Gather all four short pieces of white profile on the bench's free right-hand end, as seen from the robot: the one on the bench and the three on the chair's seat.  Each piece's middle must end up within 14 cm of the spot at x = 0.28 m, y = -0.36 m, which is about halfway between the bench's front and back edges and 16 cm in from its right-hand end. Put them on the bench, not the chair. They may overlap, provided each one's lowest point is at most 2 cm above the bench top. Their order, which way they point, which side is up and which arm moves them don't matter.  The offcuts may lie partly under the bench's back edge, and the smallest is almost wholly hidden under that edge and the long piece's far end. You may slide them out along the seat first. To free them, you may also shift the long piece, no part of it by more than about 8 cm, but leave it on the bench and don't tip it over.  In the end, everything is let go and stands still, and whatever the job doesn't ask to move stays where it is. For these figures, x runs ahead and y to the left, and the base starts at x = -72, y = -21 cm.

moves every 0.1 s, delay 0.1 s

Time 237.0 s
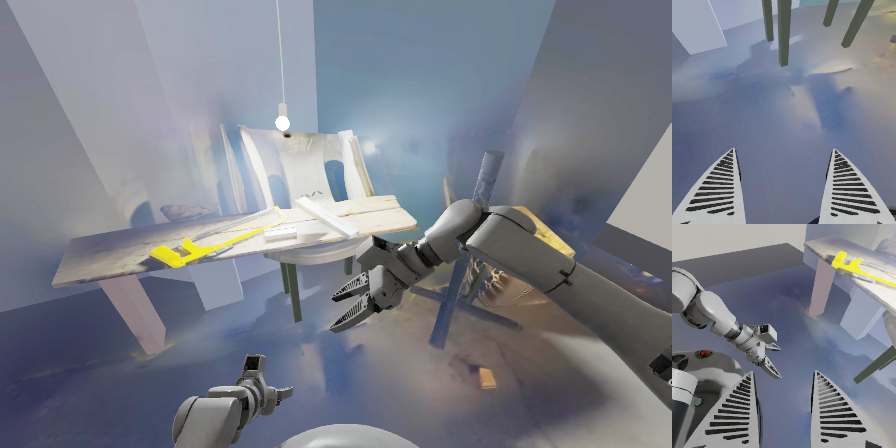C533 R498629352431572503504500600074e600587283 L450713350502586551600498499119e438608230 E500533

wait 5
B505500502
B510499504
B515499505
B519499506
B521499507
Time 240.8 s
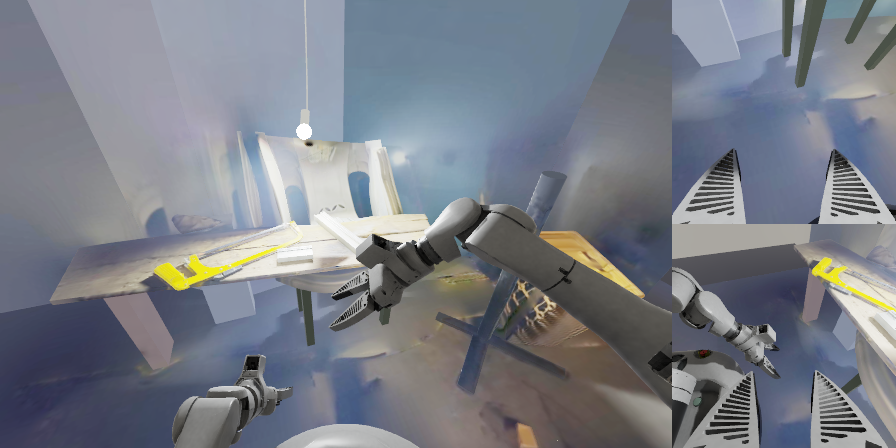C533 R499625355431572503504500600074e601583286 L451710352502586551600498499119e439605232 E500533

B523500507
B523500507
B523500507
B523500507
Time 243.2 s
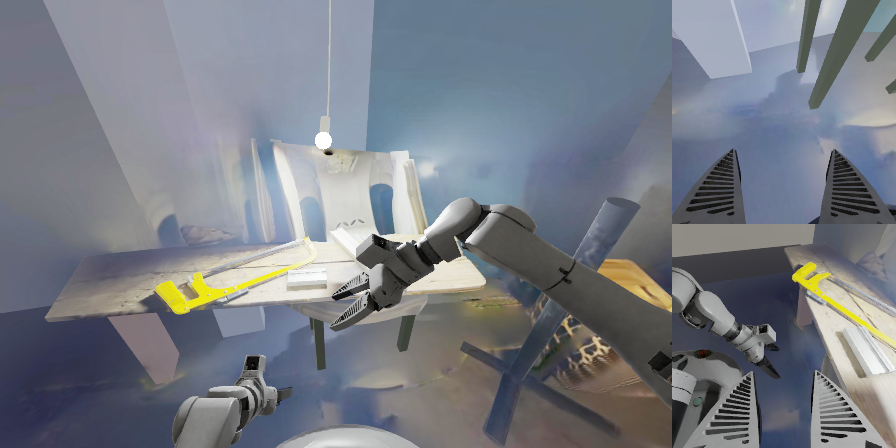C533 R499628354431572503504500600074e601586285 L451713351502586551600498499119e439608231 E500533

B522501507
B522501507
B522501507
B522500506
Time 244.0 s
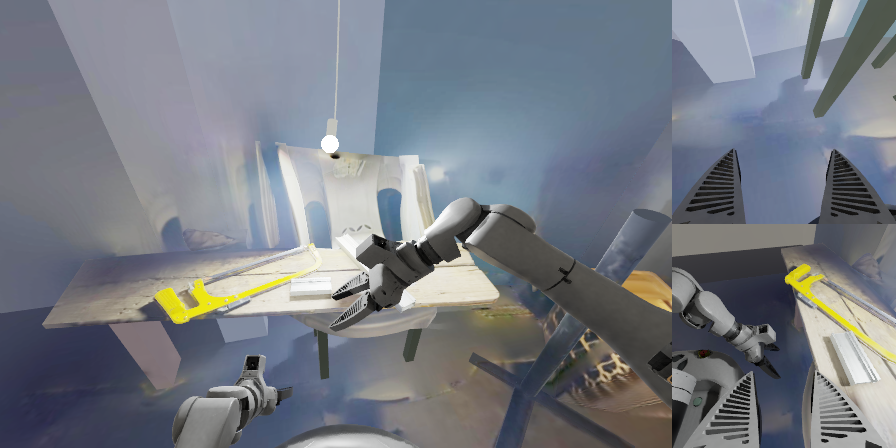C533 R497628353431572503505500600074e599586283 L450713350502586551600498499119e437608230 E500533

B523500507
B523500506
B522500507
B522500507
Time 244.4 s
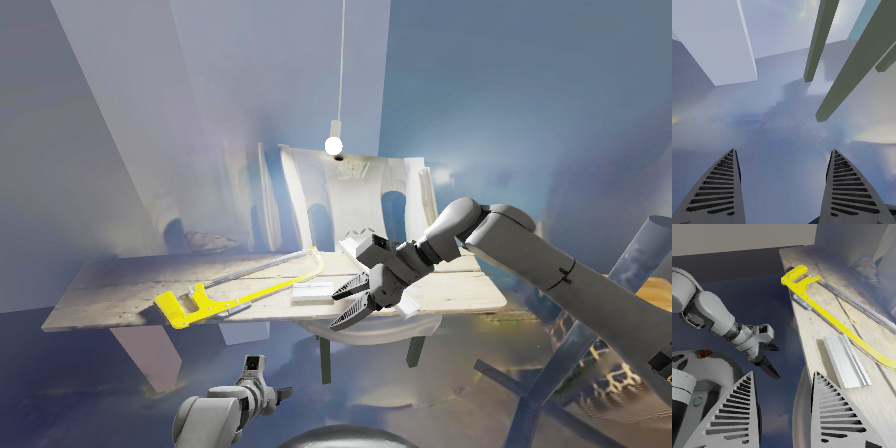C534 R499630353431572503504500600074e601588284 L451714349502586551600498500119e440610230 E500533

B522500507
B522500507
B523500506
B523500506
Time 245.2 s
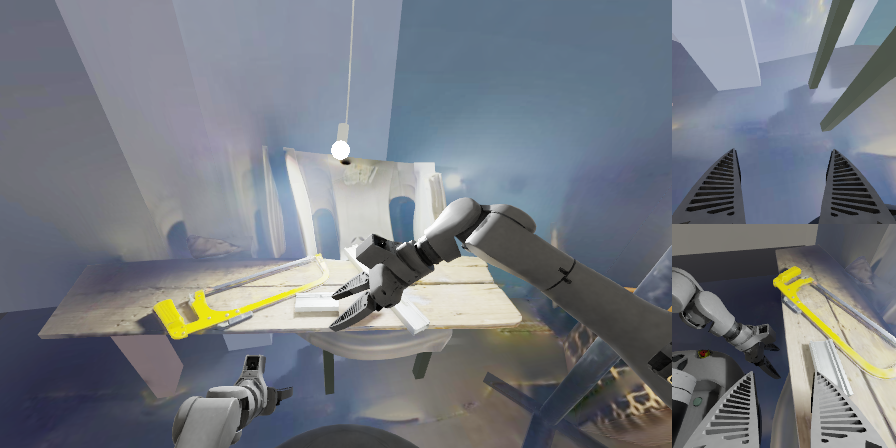C533 R498626354431572503504500600074e600584284 L450710351502586551600498499119e438606231 E500533

B522500507
B522500506
B522500506
B523500507
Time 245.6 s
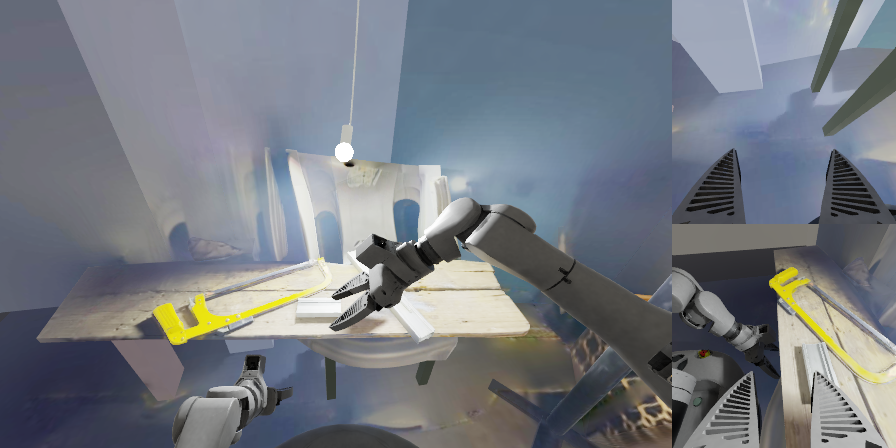C533 R498628354431572503505500600074e599586283 L450713351503586551600498498119e437608232 E500533

B523500507
B523500507
B523500507
B522500507
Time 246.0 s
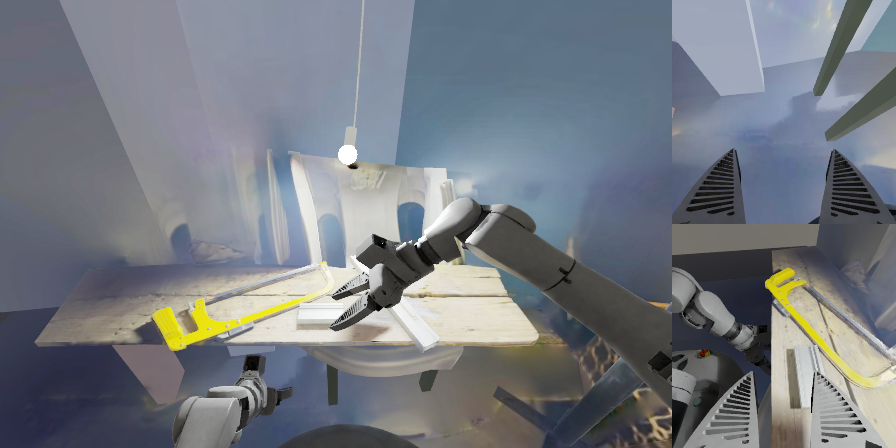C533 R502628354431572503505500600074e604586284 L454712351502586551600498499119e442608231 E500533

B522500506
B522500506
B522500507
B523500507
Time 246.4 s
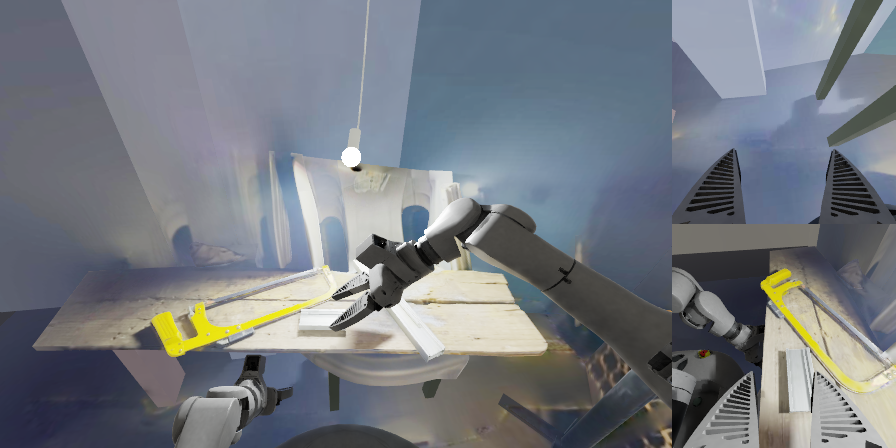C533 R496626355431572503505500600074e598584285 L449711352503586551600498499119e436606233 E500533

B523500507
B518501505
B513501503
B508501501
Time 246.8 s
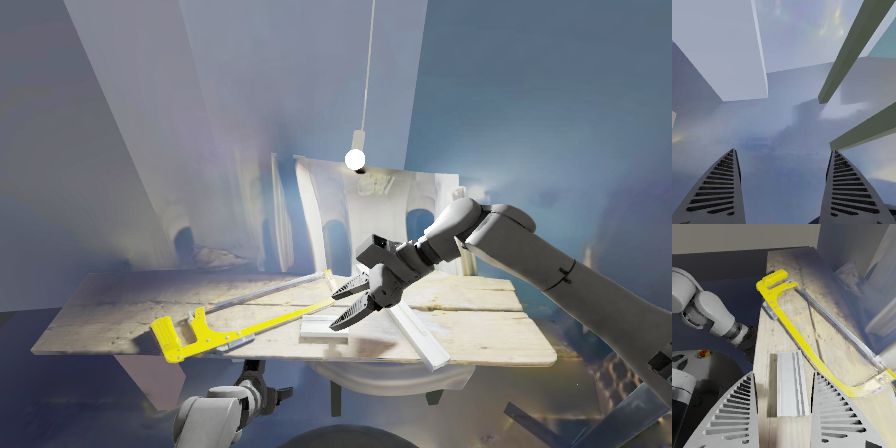C534 R501628353431572503504500600074e604586284 L454712350502586551600498500119e442608230 E500533

hold
hold
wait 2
R495514503
R490527507500499501500
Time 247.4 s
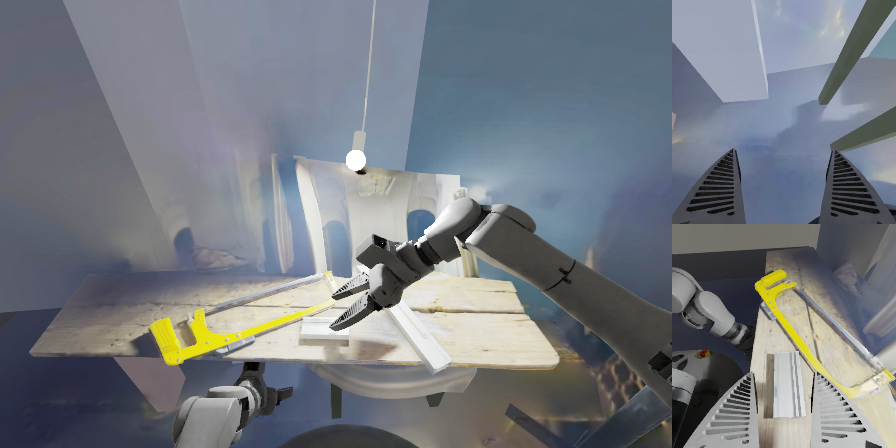C533 R499626351431572503504500600074e600584281 L451710348502586551600498499119e439605229 E500533

R489532506
R491531504e496504498
R494524501e500501499
R498515503
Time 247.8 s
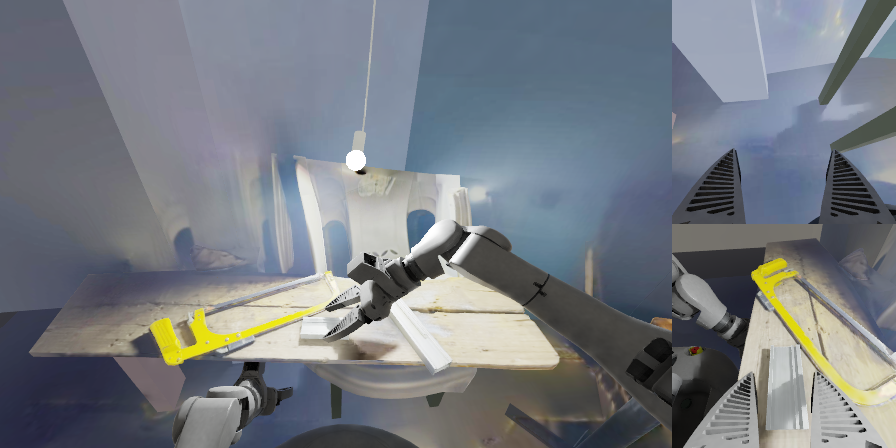C533 R495638352430572502503500600074e598586280 L451710348502586551600498499119e439605229 E500533

R499507502
R499503500
hold
hold
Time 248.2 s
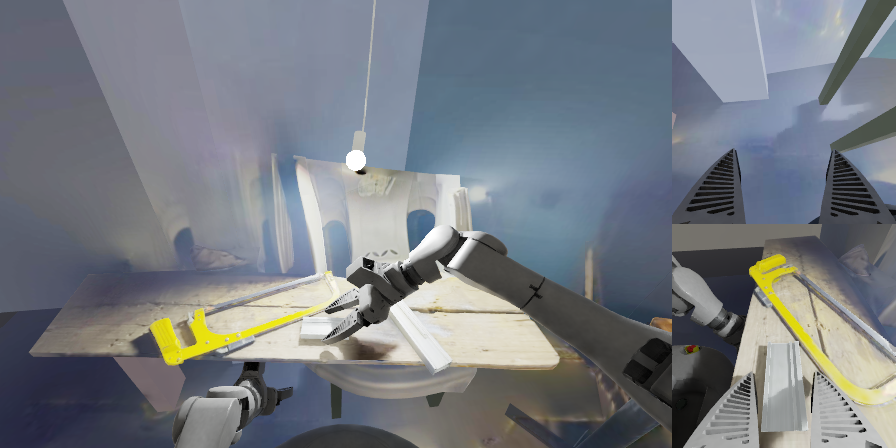C533 R494641353430572502504500600074e597586280 L451710348502586551600498499119e439605229 E500533

R500501500500500500462
R500501500500500500462
R500501500500500500481
R500501500500500500487
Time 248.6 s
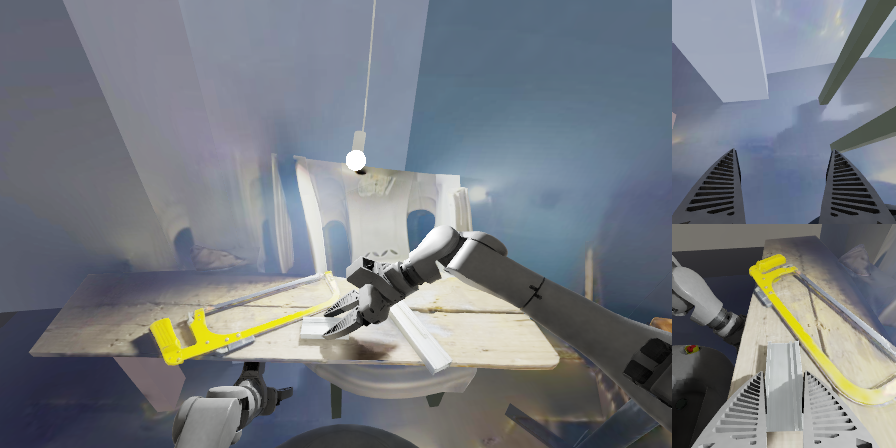C533 R494641353430572502503500600049e598586280 L451710348502586551600498499119e439605229 E500533

R500500500500500500487
R500500500500500500487
R501487500500503500490
R503473500500506500490
R517466498499512500490
R531468496499517499490
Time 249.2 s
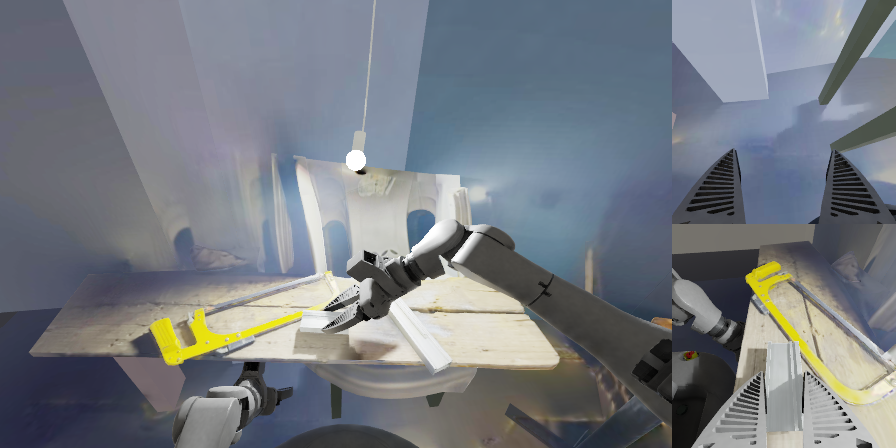C533 R495633354430571507510500599049e599586278 L451710348502586551600498499119e439605229 E500533

R542486491499516499490
R547500488498514499490
R547508487498513499490
R544508487498512499490
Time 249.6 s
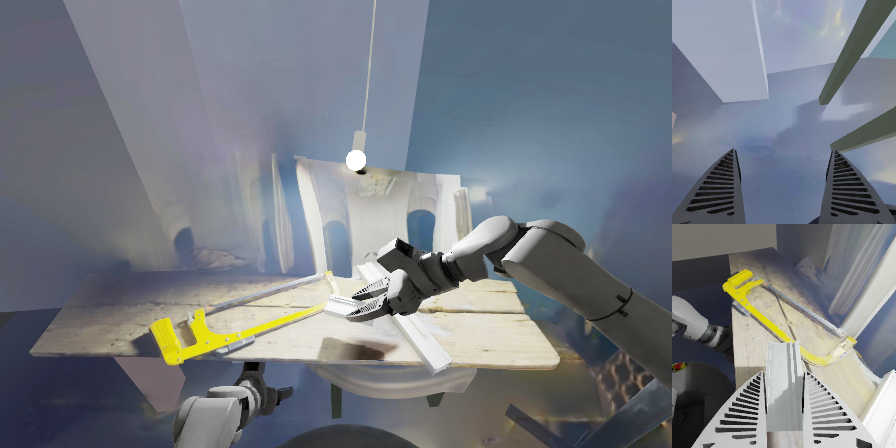C533 R512625354434571524532499595049e608586267 L451710348502586551600498499119e439605229 E500533

R542509485497511499490
R540509487497510500490
R540508487498510500490
R540507488499510500490
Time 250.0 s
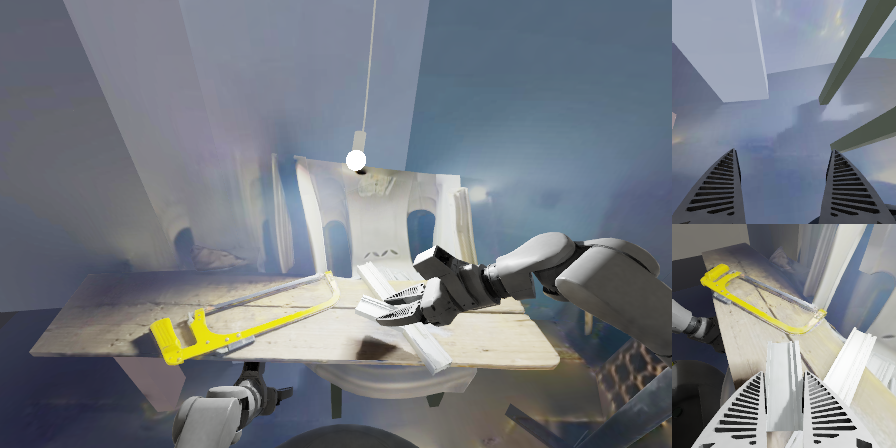C533 R530626352439571534548499588049e613586253 L451710348502586551600498499119e439605229 E500533

R541507487498511500490
R542506487498512501490
R547506487498514501490e502496459
R552507487498515500490e500496459
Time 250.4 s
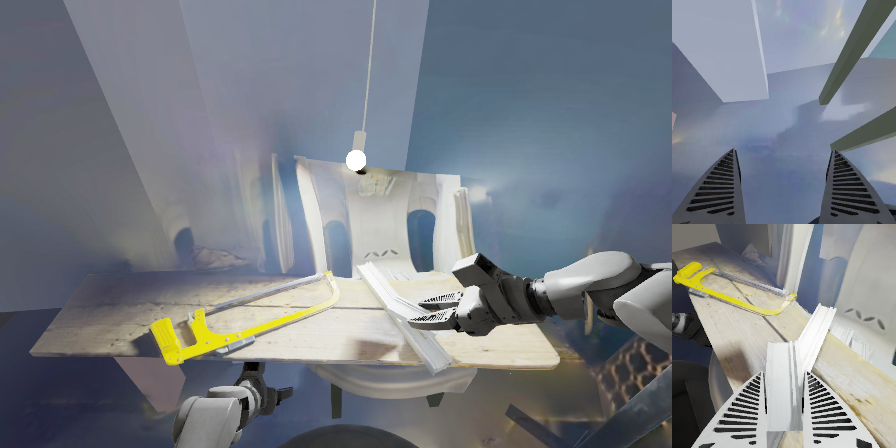C533 R549627350446571544563499578049e614586238 L451710348502586551600498499119e439605229 E500533

R558507486498516500490
R563507486499517501490
R559514487498517501490
R551519489498517501490
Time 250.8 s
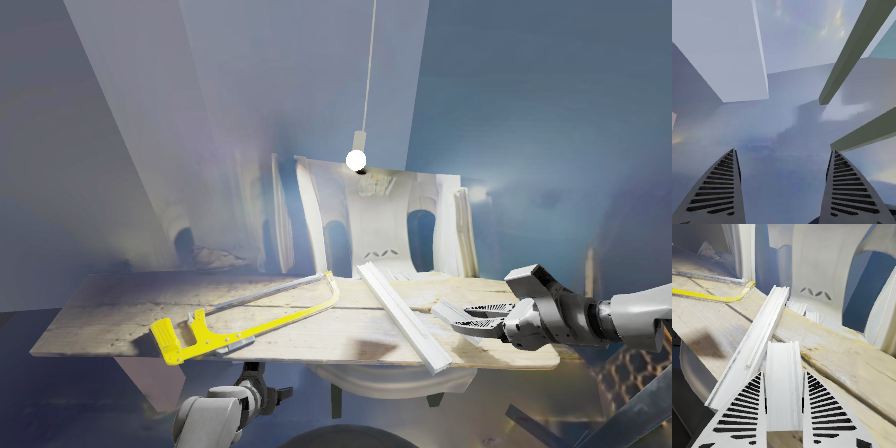C533 R574628347457571555579500561049e612585222 L451710348502586551600498499119e439605229 E500533

R534524494499515500490
R518529496500512500490
R505523497500506500490
R502515500
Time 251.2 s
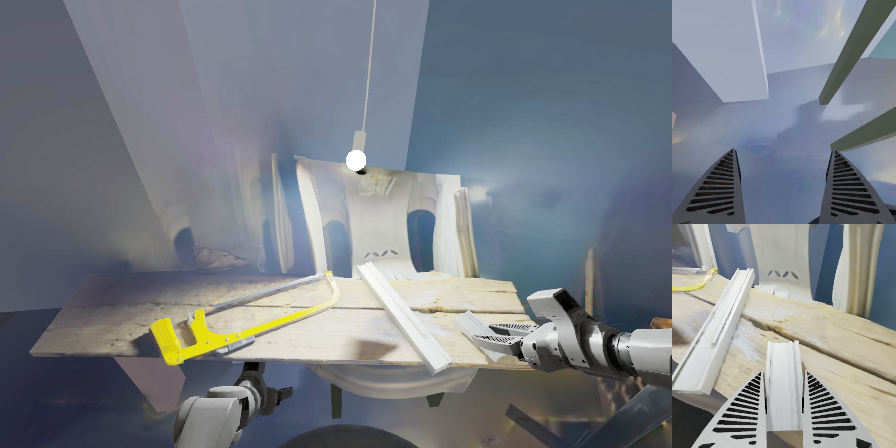C533 R586638345468572562589500546049e606588214 L451710348502586551600498499119e439605229 E500533

R502507501
R502501501
hold
hold
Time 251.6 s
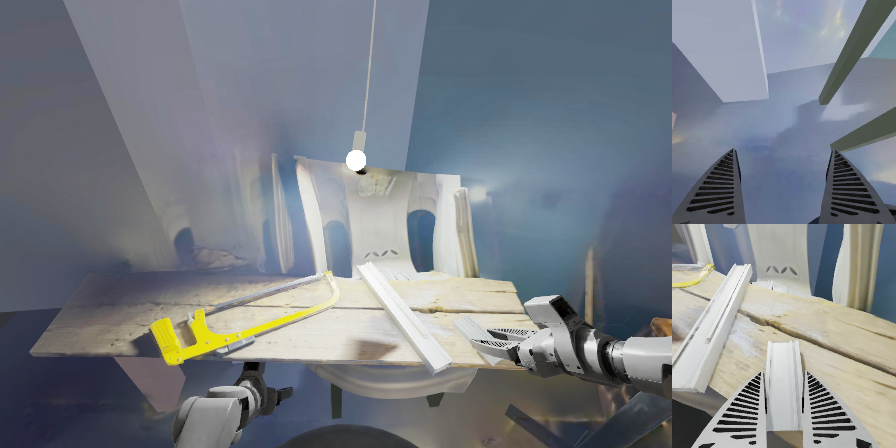C533 R586641345468572562589500545049e604589212 L451710348502586551600498499119e439605229 E500533

R501499500500501500525
R501498500500501500525
R501490500500500500518
R501481501
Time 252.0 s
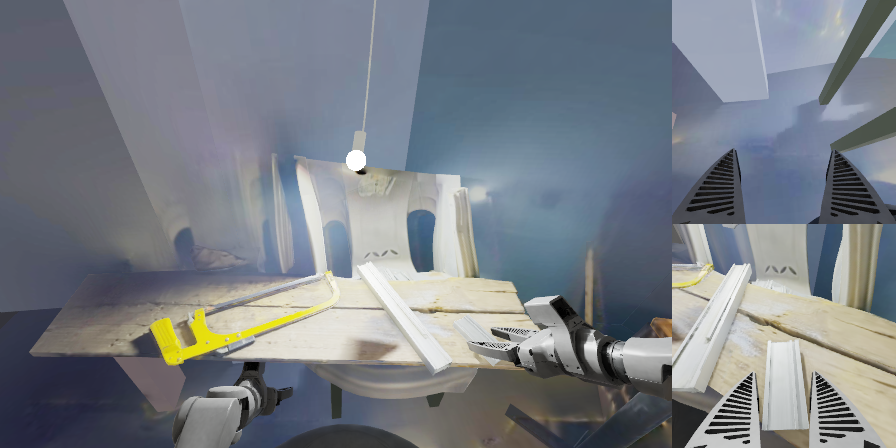C533 R586641344469572562590500544071e604589213 L451710348502586551600498499119e439605229 E500533

R492471505498500499500
R485465509496500498500
R483471515497500498500
R481483518498500499500
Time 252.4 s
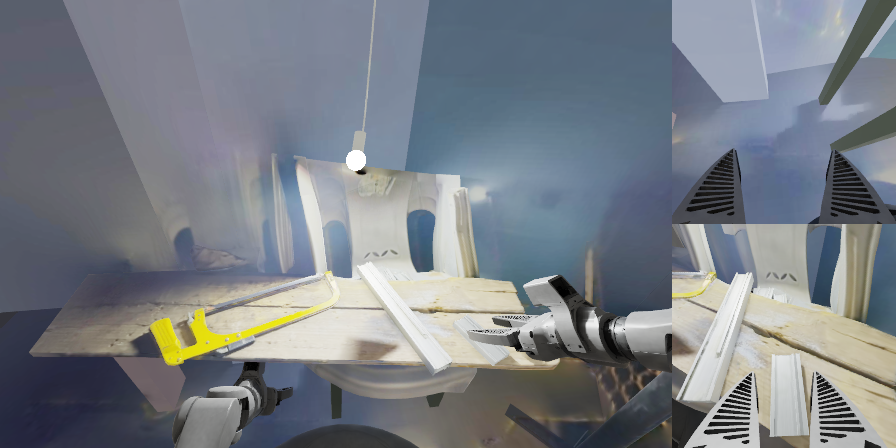C533 R583631346471575559590501544072e608589222 L451710348502586551600498499119e439605229 E500533

R482491517499500499500e523485530
R489496515498500497500
R487498516
R485496518499501498500
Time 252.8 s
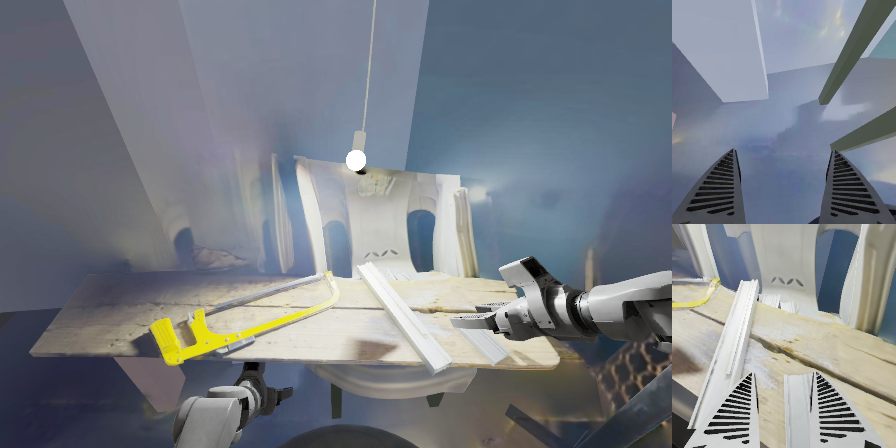C533 R575629352471577557590501544072e614586235 L451710348502586551600498499119e439605229 E500533

R482496518498501499500e512488533
R486495520498500498500e510488535
R485493522499500498500
R483492523500501498500
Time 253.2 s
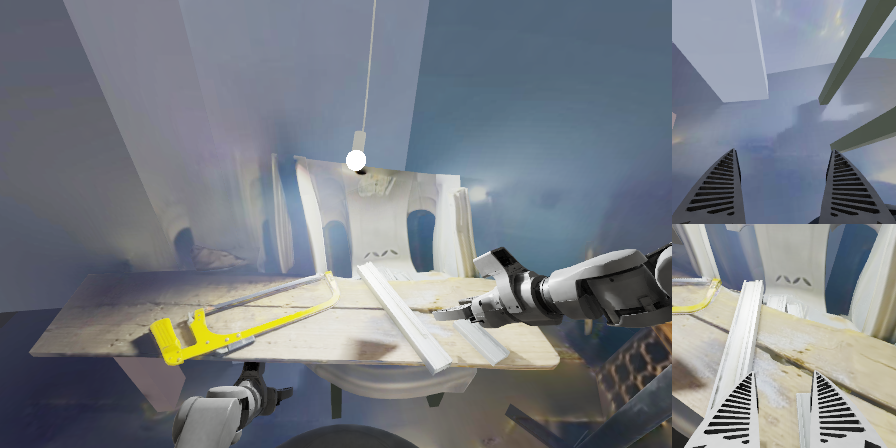C533 R567630357473580553590502543072e617583248 L451710348502586551600498499119e439605229 E500533

R482492521500501498500e503489533
R482492521499500499500e507483531
R485490524500501499500
R484489525500501499500
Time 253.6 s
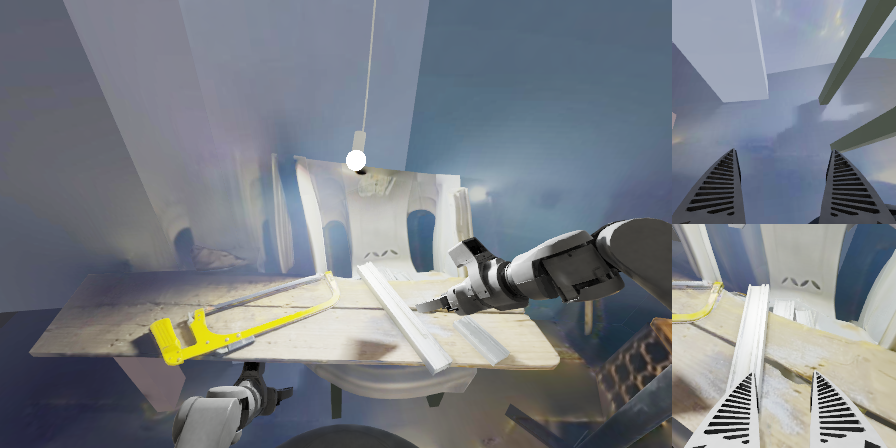C533 R559630363475583551590501543072e616580260 L451710348502586551600498499119e439605229 E500533

R478490525499501499500e497486536
R476490526499501499500e496484538
R478485533500502499500
R471487533499501499500
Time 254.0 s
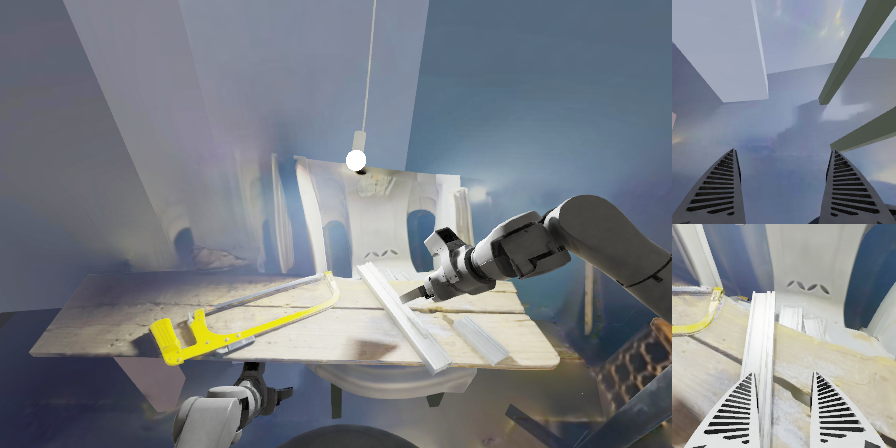C533 R550631370478585547591501542072e613576274 L451710348502586551600498499119e439605229 E500533

R462488535498500499500
R458489536498500499500e471482551
R463488531499500500500e480476541
R473483531500501500500
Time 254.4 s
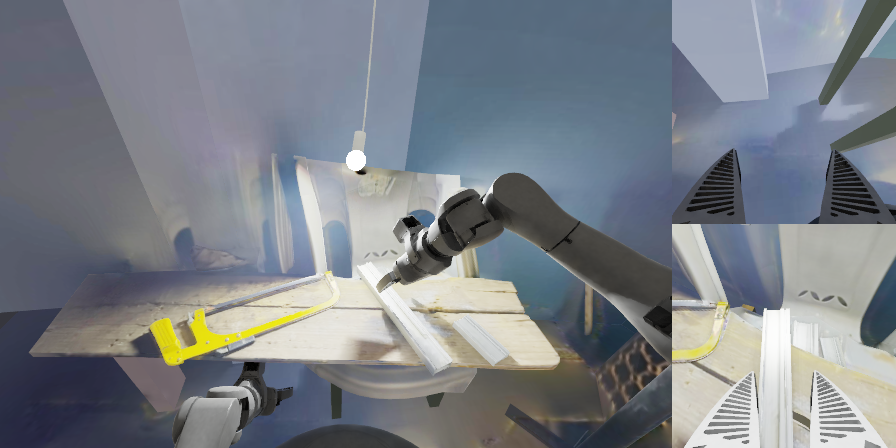C533 R536632380481588543591500542072e602574291 L451710348502586551600498499119e439605229 E500533

R483488517
R491491507
R497496501
R498498500
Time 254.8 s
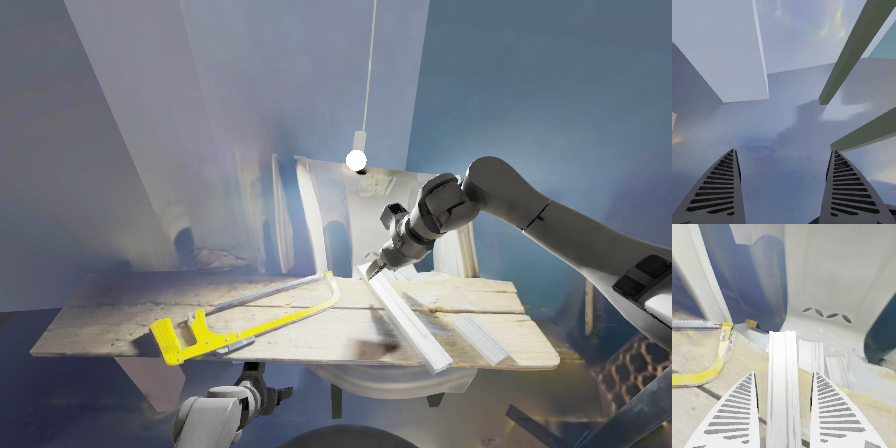C533 R531628386481588543591499541072e598569298 L451710348502586551600498499119e439605229 E500533

R498499500
R498499500
R498499500
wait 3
R500512500
R500524500
R501528499
R501525499e509498495
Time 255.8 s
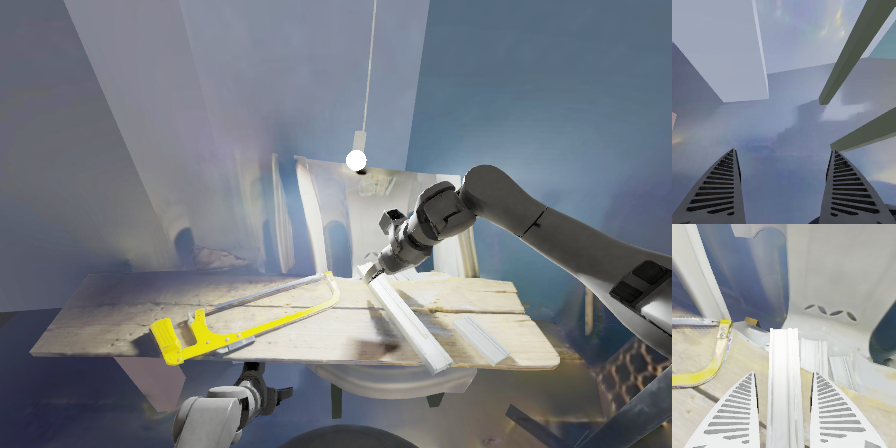C533 R531634387481588543591500541072e598571297 L451710348502586551600498499119e439605229 E500533

R501519500e512493497
R506507507
R504502505
R502502501
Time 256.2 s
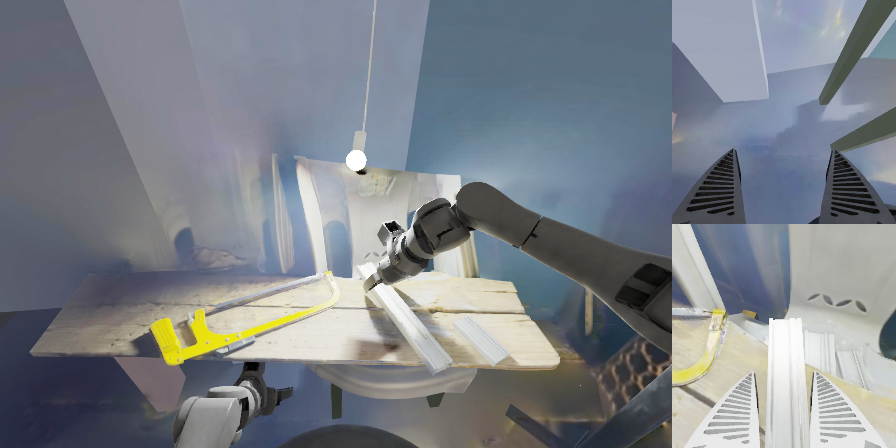C533 R530641386480588542591501541072e600570296 L451710348502586551600498499119e439605229 E500533

R502501501
R502501501
R502501501
R502501501
hold
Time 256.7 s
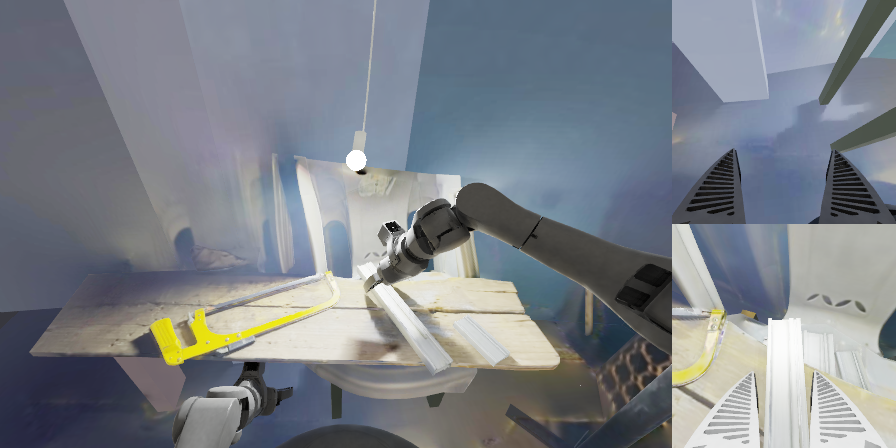C533 R530641386481588543591500541072e600571296 L451710348502586551600498499119e439605229 E500533

hold
hold
hold
R500500500500500500465
R500500500500500500465
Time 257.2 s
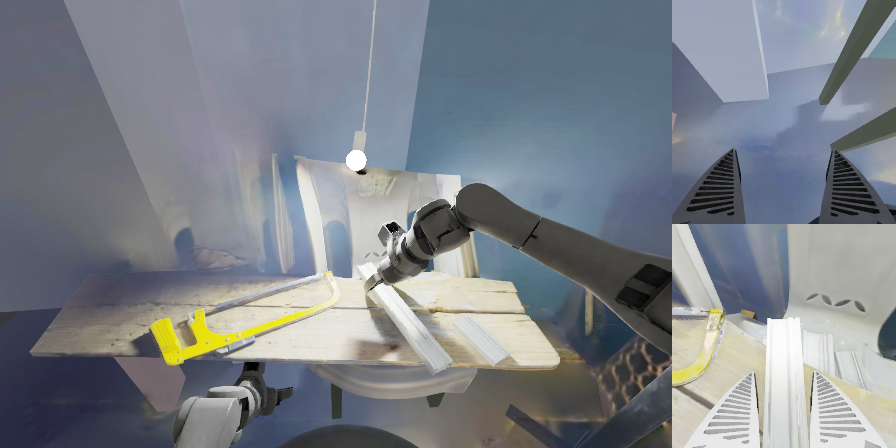C533 R531641387481588543591500541063e600571295 L451710348502586551600498499119e439605229 E500533

R500500500500500500483
R500500500500500500487
R500500500500500500487
R500500500500500500488
R505500490
R509500480
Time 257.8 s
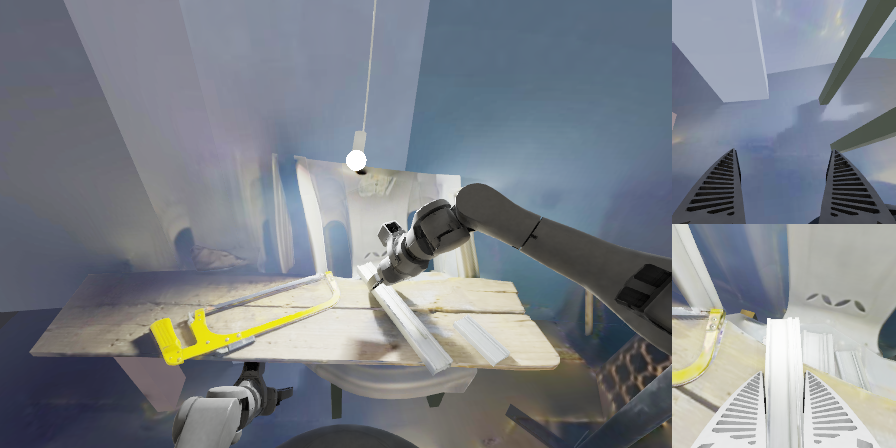C533 R531641386481588543591500541051e601571295 L451710348502586551600498499119e439605229 E500533

R513500474
R514500473e527492480
R513501475e526490482
R513500478
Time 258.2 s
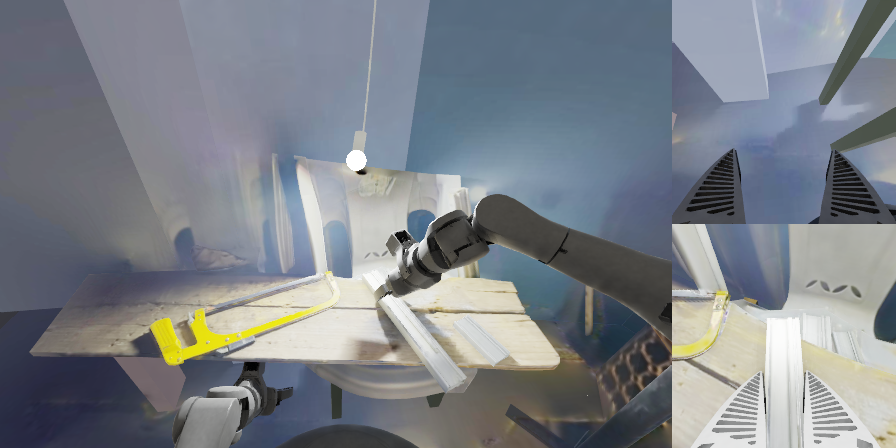C533 R535641377481588543591500541051e608570289 L451710348502586551600498499119e439605229 E500533

R507500486
R503500494
R501500498
hold
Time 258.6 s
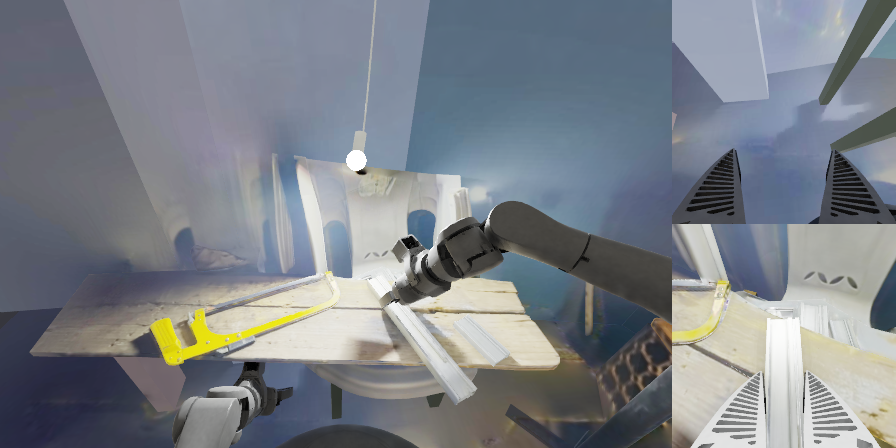C533 R537641372481588543591500541051e613568285 L451710348502586551600498499119e439605229 E500533

hold
R501499499500500501522
R501499499500500501522
R501492500500500500516
R500484501
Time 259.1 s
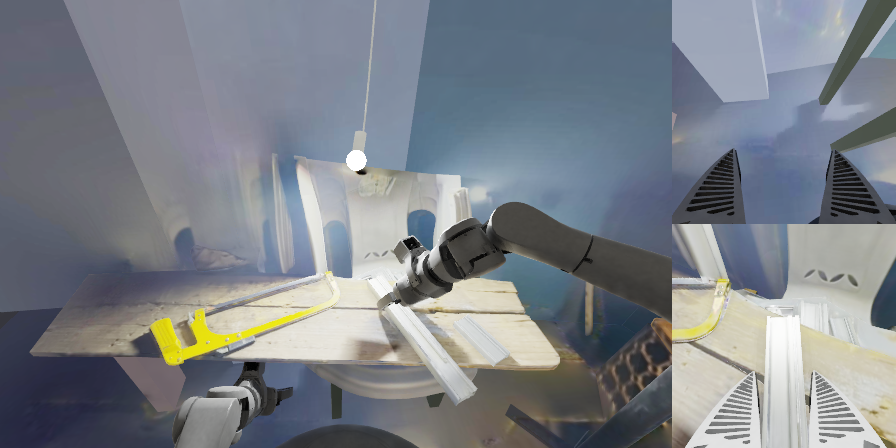C533 R538641372480588543591500541070e613567285 L451710348502586551600498499119e439605229 E500533

R499477507500502500500e502484511
R501475512500504500500e501481515
R502477536501506500500
R501488550501507500500
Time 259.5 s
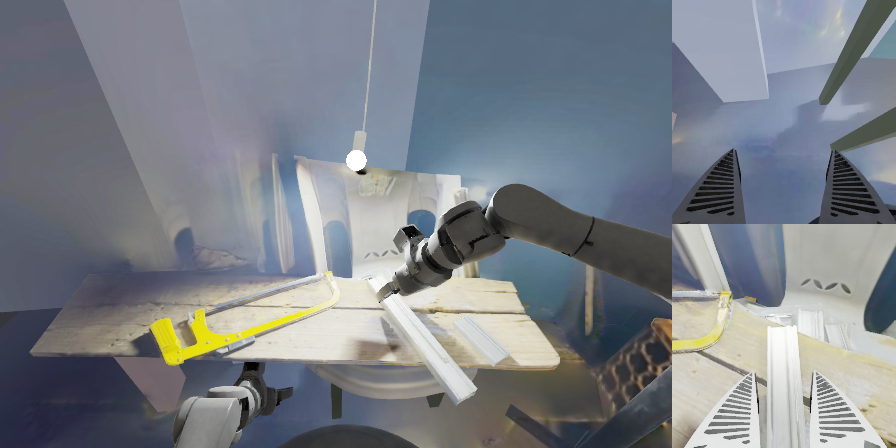C533 R538634375482589543593501537071e612563290 L451710348502586551600498499119e439605229 E500533

R497496557500507500500
R496499561500508500500e464489537
R495499559499508500500e462485536
R496493562501508501500
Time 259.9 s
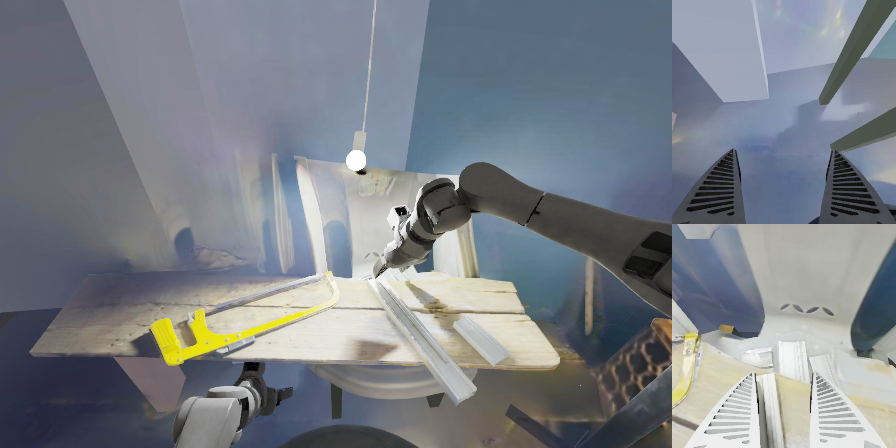C533 R538635396488589543596500526071e600561302 L451710348502586551600498499119e439605229 E500533

R495495547501505501500
R495498529500503500500
R497498514
R498498505
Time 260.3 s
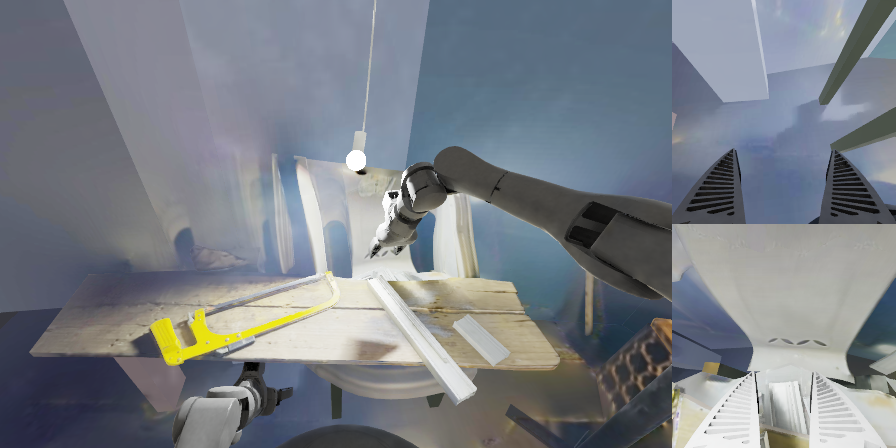C533 R537633413491589545598501519071e588557310 L451710348502586551600498499119e439605229 E500533

hold
hold
hold
R500511500
R499522501
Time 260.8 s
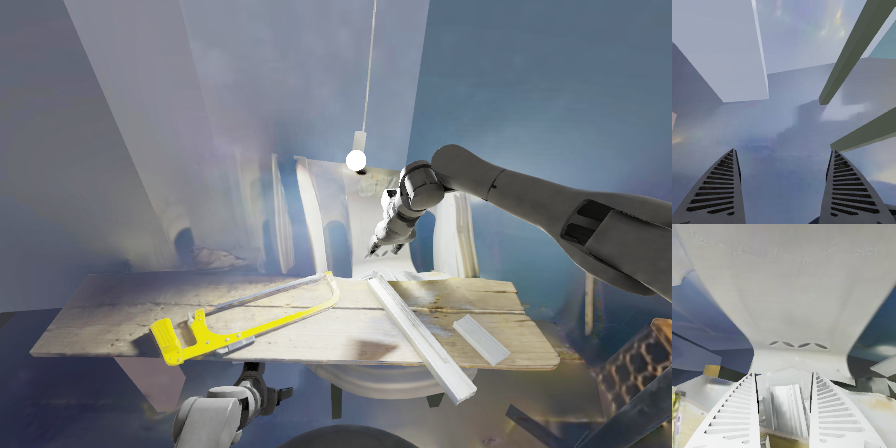C533 R536634414491589545598501519071e586557311 L451710348502586551600498499119e439605229 E500533

R498531499
R498534498
R498528497
R499521497
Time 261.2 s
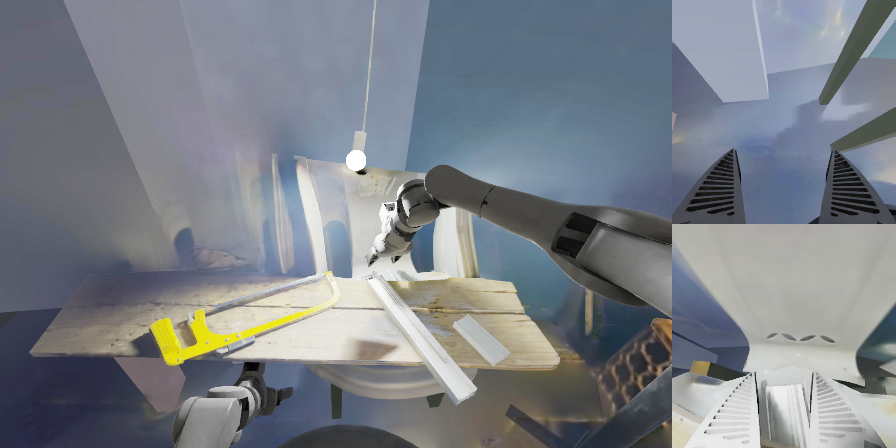C533 R536645413491589545598500520071e585561310 L451710348502586551600498499119e439605229 E500533

R500515497
R500513497
R500507498
R500503499
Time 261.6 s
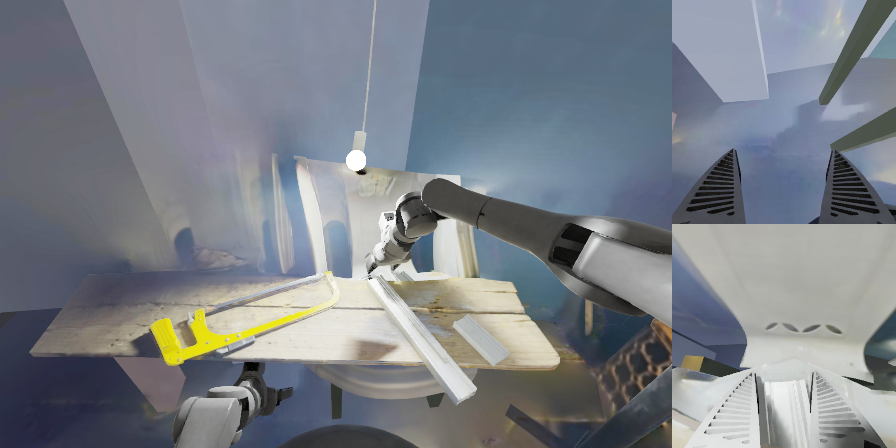C533 R536650412491589544598500519071e585563308 L451710348502586551600498499119e439605229 E500533

hold
hold
hold
R500500501500500500495
R500500501500500500495
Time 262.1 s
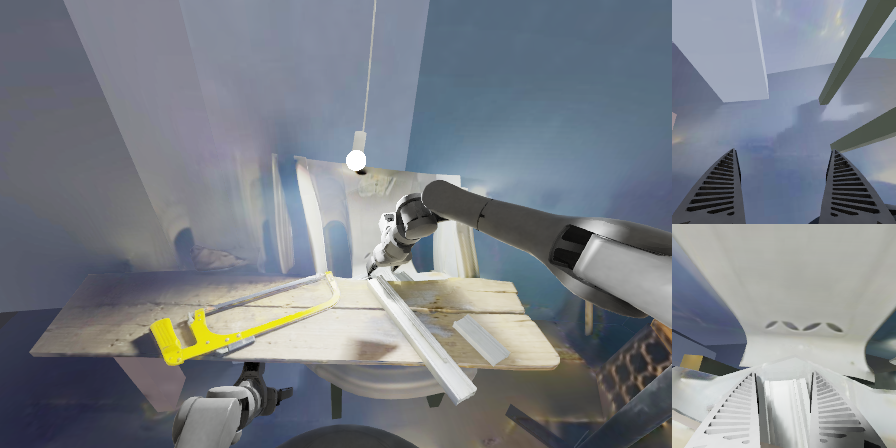C533 R536651412491589544598501519070e585563308 L451710348502586551600498499119e439605229 E500533

R500500500500500500494
R500499500500500500494
R500499500500500500494
R500500500500500500494
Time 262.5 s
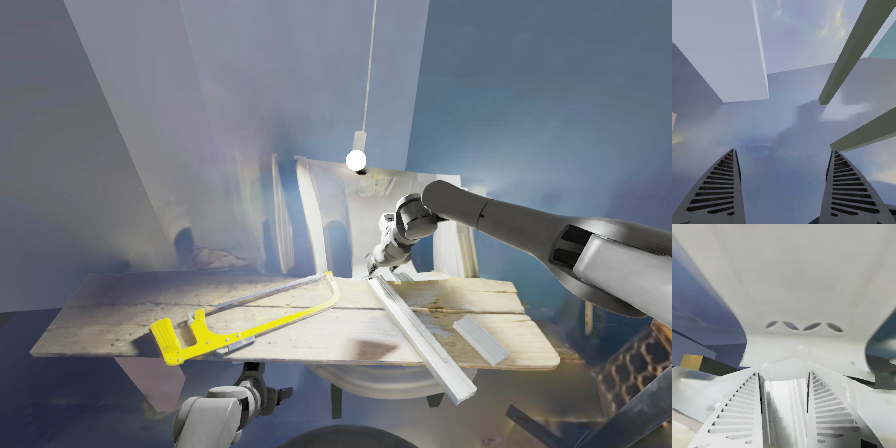C533 R536651412491589544598501519061e585563308 L451710348502586551600498499119e439605229 E500533

R500500500500500500494
R500500500500500500494
R500500500500500500494
R500500500500500500494
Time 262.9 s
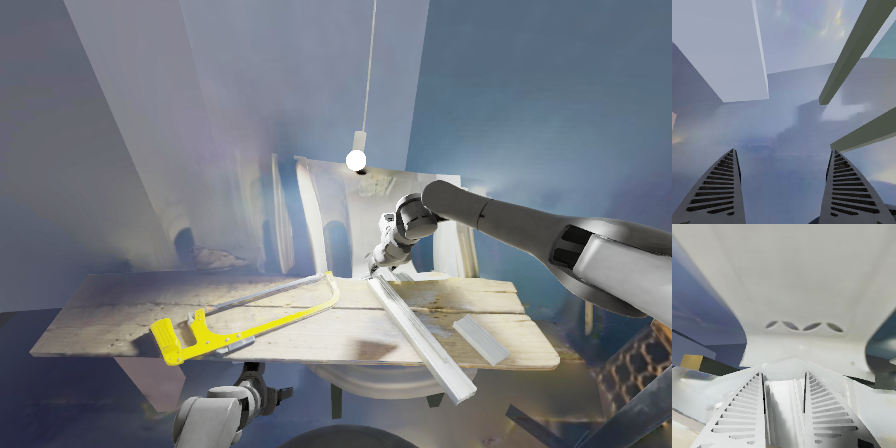C533 R536651412491589544598501519052e585563308 L451710348502586551600498499119e439605229 E500533

R500500500500500500494
R500500500500500500494
R500500500500500500494
R500500500500500500495
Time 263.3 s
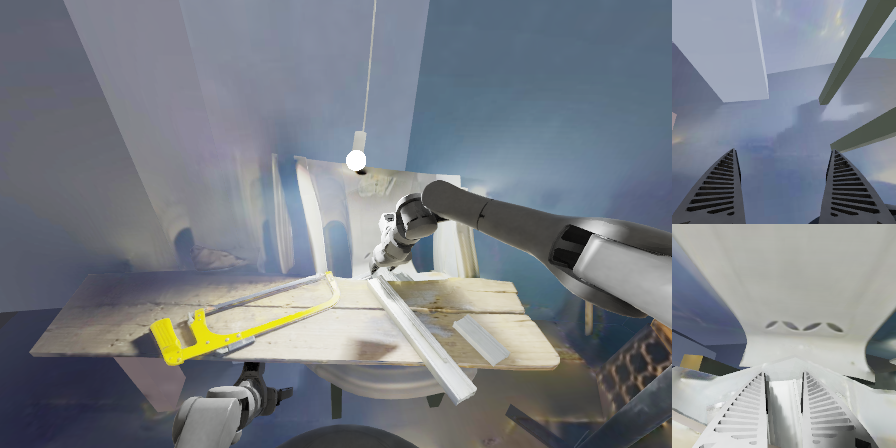C533 R536651412491589544598501519047e585563308 L451710348502586551600498499119e439605229 E500533

R500500500500500500495
R500498501500500500507
R500496502
R499496506
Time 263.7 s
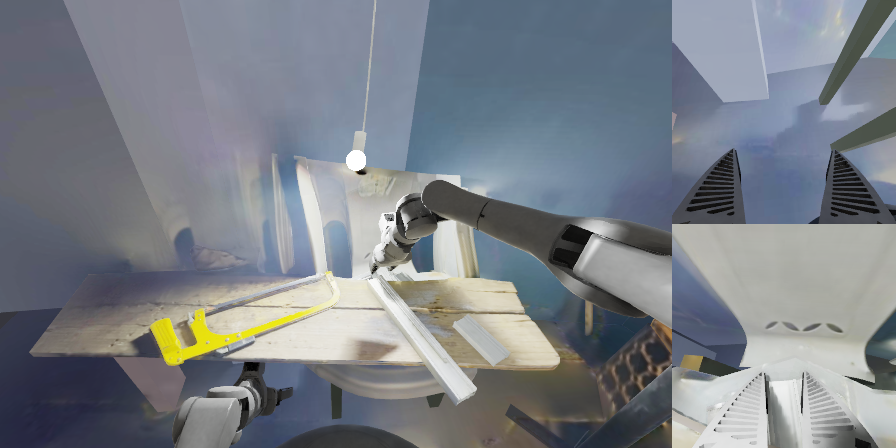C533 R536651413491589545598500519046e584563308 L451710348502586551600498499119e439605229 E500533

R497497508
R496498513
R496498516
R495498518
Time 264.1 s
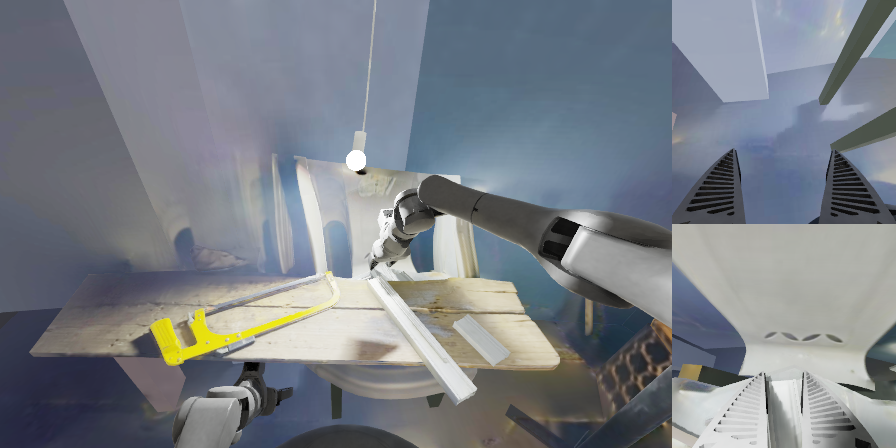C533 R536650417491589545598501519046e580561311 L451710348502586551600498499119e439605229 E500533

R494498518
R494498518
R494498517
R495492512
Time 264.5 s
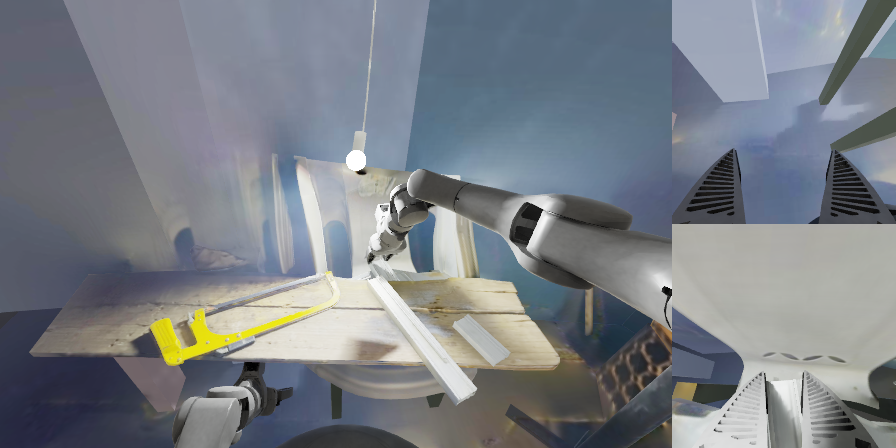C533 R534650424491589545598501519046e570557314 L451710348502586551600498499119e439605229 E500533

R495487506
R498477502
R500468500
R506460496500499500500
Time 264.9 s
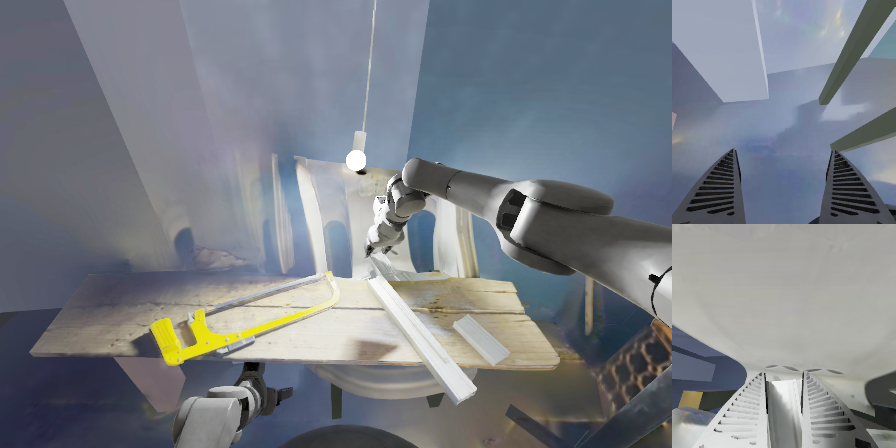C533 R533643427491589545598500519046e567553316 L451710348502586551600498499119e439605229 E500533

R514458491500497500500
R533473481500497500500
R548488473500497500500e558510481
R559501465499497500500e561513473
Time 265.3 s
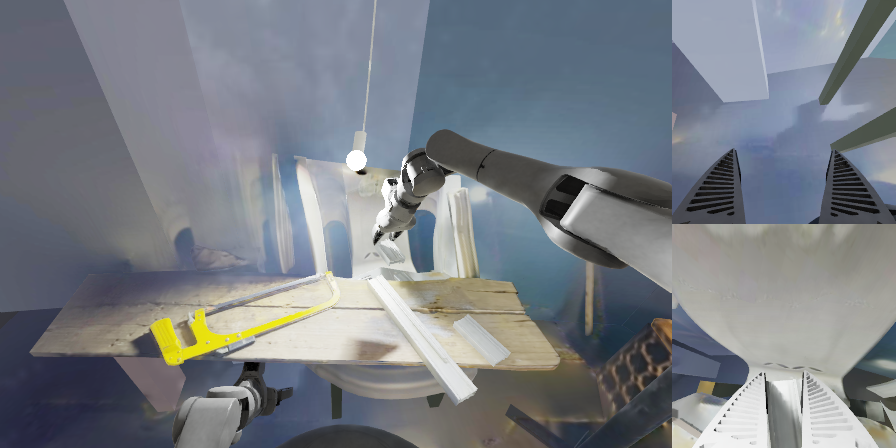C533 R540629423488588545597501523046e582550314 L451710348502586551600498499119e439605229 E500533

R564508461498497499500
R565505460498497499500
R565502460499497499500
R567502460500497499500
